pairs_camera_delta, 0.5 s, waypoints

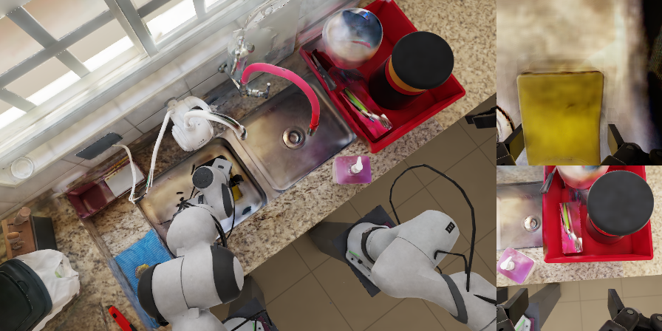R 563 -133 782, -13 -7 99, 86 -50 8, 88. L -81 91 1342, 17 15 97, 89 -44 -9, 88. Camera 1214, 0 -16 -99

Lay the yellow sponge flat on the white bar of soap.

R: position x=+0 y=+0 z=+0 grip=+1 | L: position x=+1 y=-2 z=+3 rotation rx=-2.5 ry=-6.2 rz=-0.2 grip=-4
